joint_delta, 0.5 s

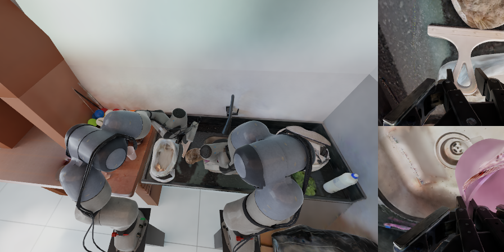R joints 5 2 10 -156 -85 152 103, 415 -242 61, 40 -37 -84, 22 93 -30, 9. L joints -4 12 -26 -130 23 145 -123, 498 41 127, 17 5 -98, -95 26 -15, 35. Camera -126 -64 1058, 63 4 -78, 3 -100 -3

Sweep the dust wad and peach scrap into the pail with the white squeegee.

R500505500502500501497491 L494541484540415513531465
